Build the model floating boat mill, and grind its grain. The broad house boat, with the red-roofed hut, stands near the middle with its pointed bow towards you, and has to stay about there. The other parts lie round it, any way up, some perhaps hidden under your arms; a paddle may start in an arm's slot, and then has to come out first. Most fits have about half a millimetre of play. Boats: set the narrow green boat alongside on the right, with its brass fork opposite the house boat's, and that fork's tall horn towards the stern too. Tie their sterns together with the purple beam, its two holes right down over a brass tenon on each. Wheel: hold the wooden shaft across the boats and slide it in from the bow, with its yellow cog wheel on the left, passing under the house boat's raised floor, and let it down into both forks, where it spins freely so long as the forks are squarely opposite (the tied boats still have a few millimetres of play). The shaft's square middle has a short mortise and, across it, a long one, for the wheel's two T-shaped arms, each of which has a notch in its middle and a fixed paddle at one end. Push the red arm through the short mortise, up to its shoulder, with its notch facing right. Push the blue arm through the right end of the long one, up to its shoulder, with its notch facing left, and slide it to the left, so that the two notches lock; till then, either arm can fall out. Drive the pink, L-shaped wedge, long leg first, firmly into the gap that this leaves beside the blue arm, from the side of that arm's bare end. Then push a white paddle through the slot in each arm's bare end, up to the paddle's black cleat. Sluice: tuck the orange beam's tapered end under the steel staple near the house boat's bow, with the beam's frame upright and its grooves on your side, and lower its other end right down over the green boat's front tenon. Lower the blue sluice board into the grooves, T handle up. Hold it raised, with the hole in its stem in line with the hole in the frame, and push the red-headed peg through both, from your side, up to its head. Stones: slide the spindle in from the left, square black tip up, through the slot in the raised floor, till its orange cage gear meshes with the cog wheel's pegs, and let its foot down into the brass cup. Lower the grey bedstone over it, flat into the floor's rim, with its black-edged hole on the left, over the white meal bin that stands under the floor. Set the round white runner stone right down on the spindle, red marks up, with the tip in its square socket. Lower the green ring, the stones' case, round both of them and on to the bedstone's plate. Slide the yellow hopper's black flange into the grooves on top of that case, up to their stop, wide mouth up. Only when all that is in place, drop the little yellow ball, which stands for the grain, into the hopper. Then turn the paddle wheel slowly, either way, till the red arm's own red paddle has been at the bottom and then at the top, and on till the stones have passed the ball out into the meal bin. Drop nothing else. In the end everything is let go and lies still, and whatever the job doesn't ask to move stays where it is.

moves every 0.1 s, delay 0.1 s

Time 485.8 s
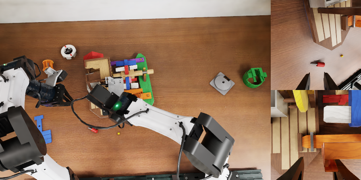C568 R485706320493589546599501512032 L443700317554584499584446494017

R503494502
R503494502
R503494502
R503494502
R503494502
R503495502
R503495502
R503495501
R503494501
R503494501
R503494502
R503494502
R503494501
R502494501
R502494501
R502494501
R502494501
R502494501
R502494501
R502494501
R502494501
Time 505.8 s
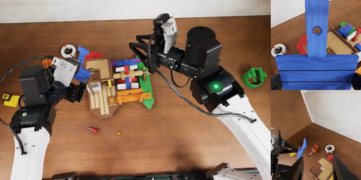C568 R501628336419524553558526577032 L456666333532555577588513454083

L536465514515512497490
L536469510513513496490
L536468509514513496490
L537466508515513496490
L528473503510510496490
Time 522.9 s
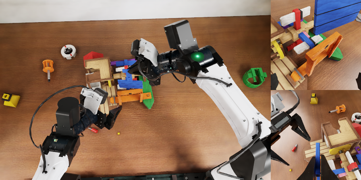C568 R498659327417556500505507600005 L481687314558549565580484442094

R499504494505484507496 L501502500
R500507495503486506496 L501503500
R499510498501490504496 L501503500
R498511501501493504496 L501503499
R498512502499495503496 L501503499
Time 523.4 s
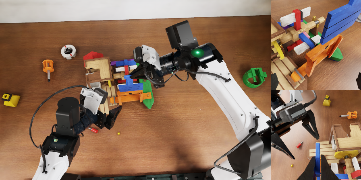C568 R499659324415552492491501600005 L481687314558549565580483442094

R499515502497497502496 L501502500
R499519502496497501496 L501502500
R499521501496498501496 L501502500
R499519502496498501496 L501502500
R499516501495499501496 L501502500
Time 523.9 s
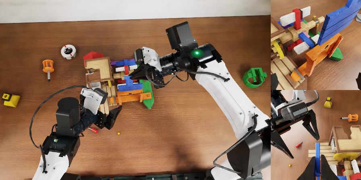C568 R499661324414551491488498599005 L481687314558549565580483442094

R499513502495499501496 L501502500
R499513502495499500496
R499512502495499500496
R499512502495499500496
R499512502495499500496
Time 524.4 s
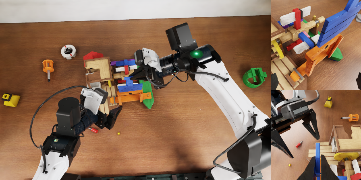C568 R499661324414551490488498599005 L481687314558549565580483442094

R499512502495499500496
R499512502495499500496
R499512502495499500496
R499512502495499500496
R499512502495500500496
R499512502494500500496
R499512502494500500496
R499512502494499500496
R499512502494499500496
R499512502495500500496
R499510503495500500496
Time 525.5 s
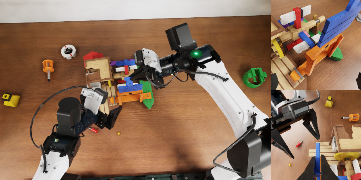C568 R499662324414551490487498599005 L481687314557549565580483443094

R499510502495500500496
R499510502495500500496
R499510502495500500496
R499510502495500500496
R499510502495500500496
R499510502495500500496
R499510502496500500496
R499507501496500501496
R499504500
hold
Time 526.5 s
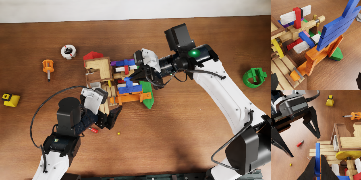C568 R499664324414550488487501599005 L481687314557549565580483443094

R500503500
R500503500
R500503501
R500505501
R500508501499500500496
R500510501
R500512501
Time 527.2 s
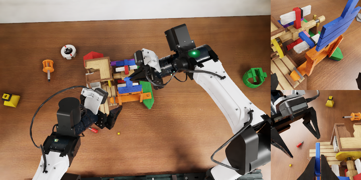C568 R499664324414550488487501599005 L481687314557549565580483443094

R500511501
R500508501
R500505501
R500504501
R500504501
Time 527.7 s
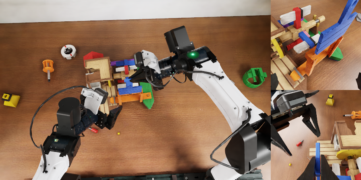C568 R499667324414550488487502599005 L481687314557549565580483443094

R500504500
R500503500
R500503500
R500503500
R500503500
R500503500
R499503500
R500503500
R500502500
hold
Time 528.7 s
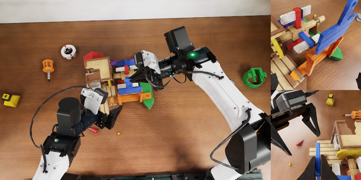C568 R499667324414550488487502599005 L481687314557549565580483443094

hold
hold
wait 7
R499502500
R499504499
R499505499
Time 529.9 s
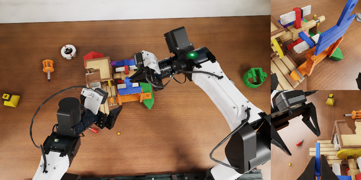C568 R499668325414550488487502599005 L481687314557549565580483443094

R499505499
R499505500
R499506500
R499504500
R499502499
